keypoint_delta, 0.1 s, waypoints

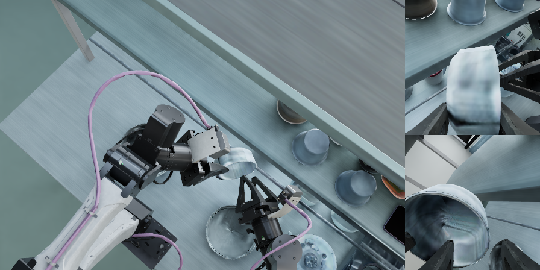R 107 848 162, -28 11 95, 63 77 10, 39. L 38 805 201, 82 57 7, 21 -19 -96, 40. Camera 1305, 0 95 31, 100 0 0

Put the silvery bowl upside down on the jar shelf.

R471522517494553497502559475 L481492524497506546499486518
